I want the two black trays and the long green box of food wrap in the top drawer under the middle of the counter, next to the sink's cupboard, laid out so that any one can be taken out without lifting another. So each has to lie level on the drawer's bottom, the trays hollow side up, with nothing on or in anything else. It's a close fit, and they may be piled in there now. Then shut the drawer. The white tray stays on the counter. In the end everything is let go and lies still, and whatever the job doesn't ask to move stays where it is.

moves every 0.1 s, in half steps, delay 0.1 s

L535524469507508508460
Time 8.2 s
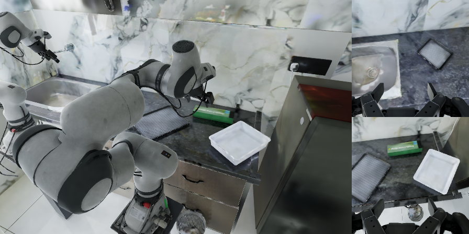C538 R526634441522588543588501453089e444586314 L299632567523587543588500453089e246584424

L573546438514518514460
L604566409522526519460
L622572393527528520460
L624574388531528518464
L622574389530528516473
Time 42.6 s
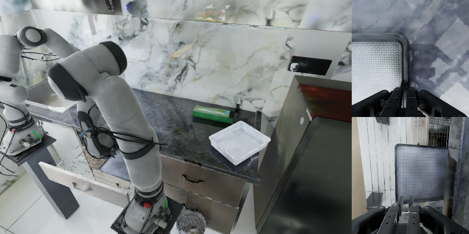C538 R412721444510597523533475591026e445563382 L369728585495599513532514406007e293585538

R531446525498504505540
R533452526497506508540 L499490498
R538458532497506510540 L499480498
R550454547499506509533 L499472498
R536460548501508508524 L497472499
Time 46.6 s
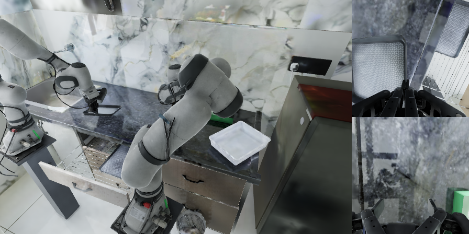C538 R504695499504599514531485594089e528580384 L368700509502600509494509401003e283558471

R570484576 L462492450507514502496
R573484579 L458490447507512502496
R576484582 L455490444505512502496
R588482589502504499500 L453492432505512502496
R573482579 L455494449504510505496
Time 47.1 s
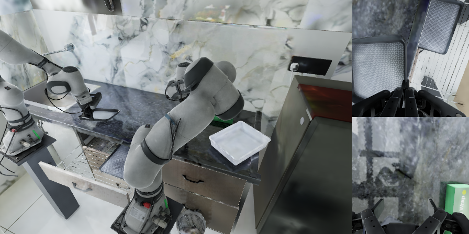C538 R515695506504599513531487594089e531584388 L366699496503599510488510401003e276559462

R575480583 L452492448504510505496
R578480586 L449492445504510505496
R588478590 L446494433503512503496
R574476581503504497500 L452494448503510503496
R577476584503504497500 L449494447505510502496
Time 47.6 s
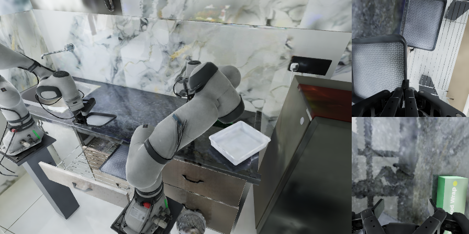C538 R529697514503599512531488594089e535592393 L360699480504599510481511402003e267561455

R580474587503504497500 L447494445504508505496
R592472593505504496500 L443496436504508505496
R577470584505506496500 L451496450503504503496
R580468587505506496500 L450496448505504502496
R586466589505506496500 L449498445505504502496
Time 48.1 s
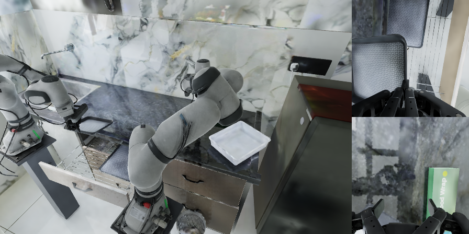C538 R539698521502599510530490595089e537598399 L355698468504599510475510404003e258562452

R595464596505504496500 L444500433505506502496
R580462585505506496500 L453500450505504502496
R580468587507506495500 L452500448505506502496
R581472589506506493500 L451502446505506502496
R592474593506504493500 L447504435503506503496
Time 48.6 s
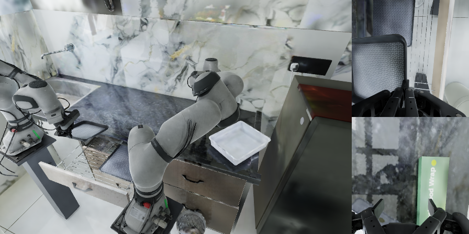C538 R552700529501600509530491595089e537607407 L349698453505599510469511406003e249564451

R577468584506506493500 L455504451503504503496e443526481
R567478579506506493500 L458526458505504502496e472518478
R558488574508506493500 L463546465505502502496
R552490570508506493500 L467556470
R550500564509506490500 L478576487
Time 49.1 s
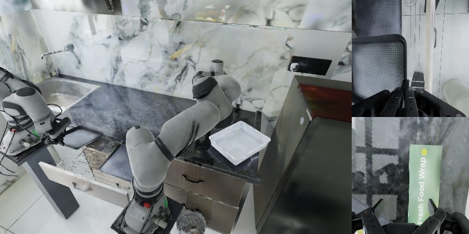C538 R559706535499600508530493595089e536615414 L343701443505599511465512407003e246566451

R547500561509506490500 L487588505
R546498559508506488500 L491592516
R546480559510506488500 L491572514496498506496
R544462558511506485500 L492562512496498506496
R542446554511506485500 L492552507498498505496
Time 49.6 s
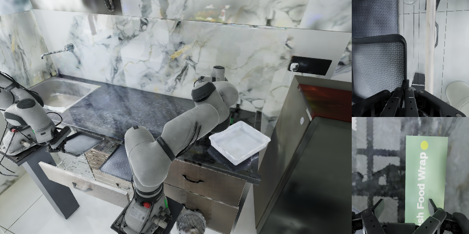C538 R561717537496600506530495595089e536622418 L341715442506599512465513407003e260564448

R542438553513504482500e484494519 L493550509e575500495
R541434551513504482500e485492517 L493544509
R536436550511504485500 L495536510
R527442543511506489500 L497530508
R520460529508506493500 L498526507
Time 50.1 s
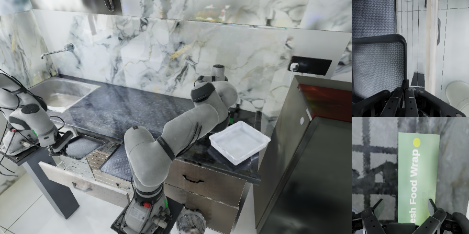C538 R564712542501599510530490595089e535623420 L341722443505599512465513407003e271564447

R514476514504506494500 L498526507
R510490503 L498526507
R504496499 L497522508
R500498496 L497514510
R499500496 L499510509
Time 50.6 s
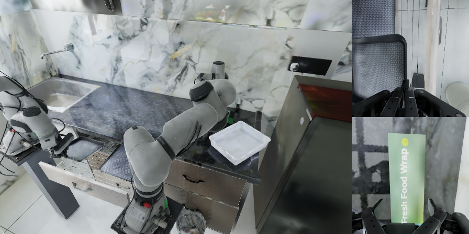C538 R566710544504599512532488594089e534623421 L340725442505599512466513407003e275565446

R499500496 L499506509
R499500496 L499506509
R498500494 L500506511
R498502494 L500506511
R498502494 L501504508
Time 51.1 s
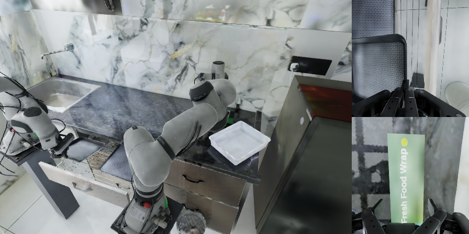C538 R566709544504599512532487594089e534623421 L340725443504599512466512407003e276565445

R500502496 L500502504
R502502495
R503500497
R503500497
hold
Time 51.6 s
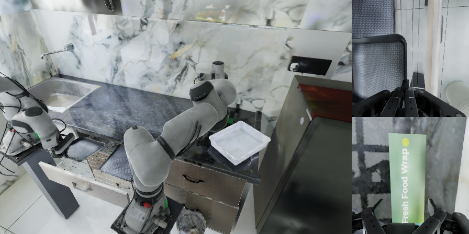C538 R566710543504599512532487594089e534622421 L340726443504599511465512407003e277565445

hold
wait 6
R501512502 L503526514
R501524502 L507552529504500499496
R501526502 L508552533
R500534504 L515564550506500500496
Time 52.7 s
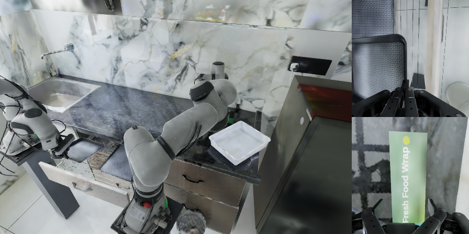C538 R567711543505599511532488594089e534622421 L340730445505599512465513407003e281568442

R498540507 L520572552506500500496
R497536510 L519558540
R497542510 L524562545508500499496e580560457
R498546511 L529564547509500496496e584570457
R501540513 L526552535507502495496
